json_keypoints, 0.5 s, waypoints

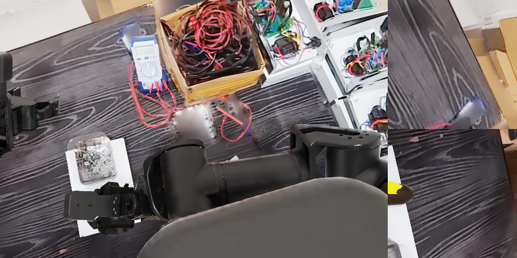R 233 229 118, 15 64 -75, 97 -24 -1, 40. L 488 286 184, 55 -25 -79, -42 -91 0, 81. Camera 158 30 939, 23 -6 -97, -25 -97 0
{"right": {"points": [215.0, 152.4, 208.2, 203.9, 236.6, 118.2, 262.4, 221.9, 117.5]}, "left": {"points": [421.9, 316.6, 279.6, 467.2, 240.5, 184.3, 509.5, 331.7, 184.6]}}

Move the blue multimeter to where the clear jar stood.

{"right": {"points": [213.5, 62.6, 231.0, 216.9, 148.0, 141.2, 273.6, 122.8, 140.7]}, "left": {"points": [423.6, 302.6, 274.9, 469.2, 224.7, 181.3, 511.0, 315.8, 179.5]}}
